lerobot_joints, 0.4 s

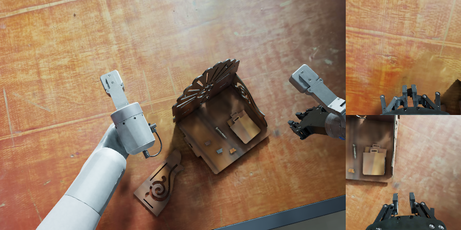R joints -9 54 -25 -98 33 40 14, 343 -288 116, 35 24 -91, 57 -82 0, 21. L joints -19 11 47 -71 -90 31 67, 386 95 50, 18 5 -98, 29 -96 0, 8. Camera 143 44 1075, 26 -5 -96, -17 -98 0
{"right_j1.pos": -8.7, "right_j2.pos": 54.3, "right_j3.pos": -25.3, "right_j4.pos": -97.8, "right_j5.pos": 33.0, "right_j6.pos": 39.8, "right_j7.pos": 14.4, "right_grip.pos": 29, "left_j1.pos": -18.6, "left_j2.pos": 11.0, "left_j3.pos": 47.2, "left_j4.pos": -71.0, "left_j5.pos": -90.1, "left_j6.pos": 31.2, "left_j7.pos": 67.5, "left_grip.pos": 11}

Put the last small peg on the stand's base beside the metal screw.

{"right_j1.pos": -8.7, "right_j2.pos": 54.3, "right_j3.pos": -25.3, "right_j4.pos": -97.8, "right_j5.pos": 33.0, "right_j6.pos": 39.8, "right_j7.pos": 14.4, "right_grip.pos": 30, "left_j1.pos": -15.2, "left_j2.pos": 14.6, "left_j3.pos": 52.5, "left_j4.pos": -79.7, "left_j5.pos": -88.3, "left_j6.pos": 36.5, "left_j7.pos": 66.5, "left_grip.pos": 2}
